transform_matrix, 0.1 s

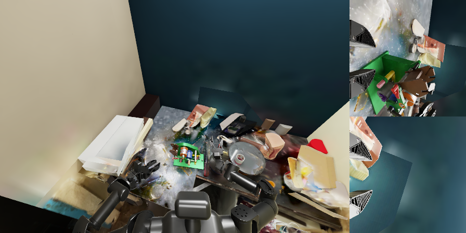R 633 -286 217, 96 -4 27, -14 -93 35, 51. L 439 214 146, 69 -65 -32, -61 -76 22, 37. Camera -75 76 1192, 70 -1 -71, -2 -100 0
right matrix: -0.239 -0.137 0.961 0.633 0.372 -0.927 -0.040 -0.286 0.897 0.348 0.273 0.217; gripper: 0.051
left matrix: 0.390 -0.612 0.688 0.439 -0.044 -0.758 -0.650 0.214 0.920 0.223 -0.322 0.146; gripper: 0.037

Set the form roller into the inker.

right matrix: -0.039 -0.243 0.969 0.635 0.191 -0.954 -0.231 -0.317 0.981 0.176 0.084 0.151; gripper: 0.052
left matrix: 0.391 -0.612 0.688 0.439 -0.044 -0.759 -0.650 0.214 0.919 0.224 -0.323 0.146
